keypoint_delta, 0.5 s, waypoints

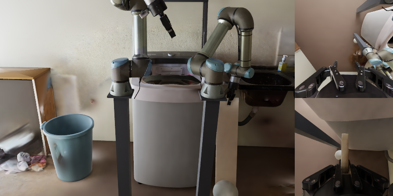R 652 774 1880, -23 95 -23, 1 24 97, 22. L 120 153 1218, 52 86 -4, 8 0 100, 66. Camera 600, 0 36 93, 100 0 0

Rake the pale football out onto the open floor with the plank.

R499417458500511541499497499 L500500500500500504500500495
